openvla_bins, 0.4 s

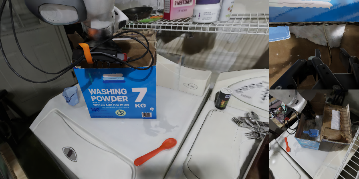R -125 -104 564, -14 39 91, -99 -7 -12, 36. Camera 446, -8 -82 -57

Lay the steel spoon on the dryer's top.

127 131 136 128 128 128 99
